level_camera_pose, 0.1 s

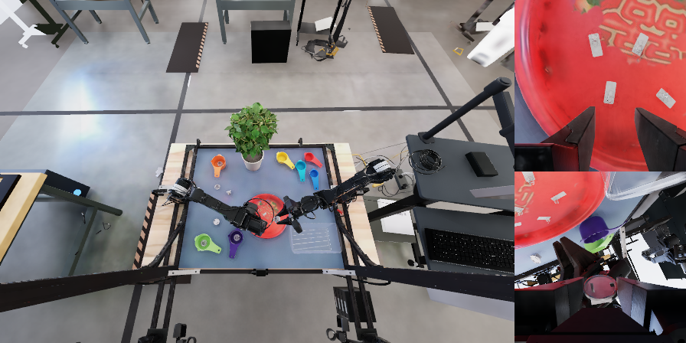R 102 891 161, -87 37 -32, 15 -41 -90, 32. L -21 975 176, 29 94 21, 88 -17 -45, 27. Camera 1035, 0 90 43, 100 0 0
R525723290413537468515459410032 L495744294529594521588483455027

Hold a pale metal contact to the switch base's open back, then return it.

R525723290413537468515459410000 L495744294524594523587489451027
